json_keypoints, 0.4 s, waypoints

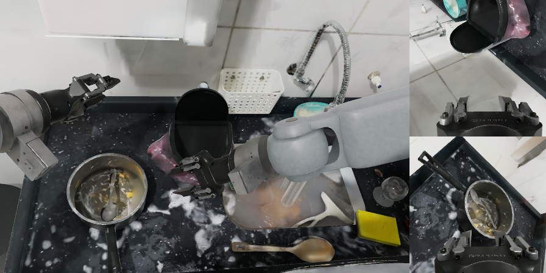R 339 136 185, 18 64 -75, 73 42 54, 38. L 470 261 330, 69 -53 -50, -10 61 -79, 50. Camera 22 191 853, 54 -17 -83, -9 -99 14
{"right": {"points": [317.2, 59.5, 274.4, 317.5, 124.2, 169.2, 360.2, 148.6, 200.5]}, "left": {"points": [387.8, 324.6, 389.9, 466.5, 282.1, 302.6, 473.7, 239.4, 358.3]}}

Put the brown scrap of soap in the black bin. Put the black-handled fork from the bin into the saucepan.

{"right": {"points": [298.8, -65.5, 298.6, 298.6, 3.5, 196.2, 353.5, 6.6, 214.6]}, "left": {"points": [387.7, 325.4, 389.9, 466.6, 282.7, 302.8, 473.7, 240.4, 358.2]}}
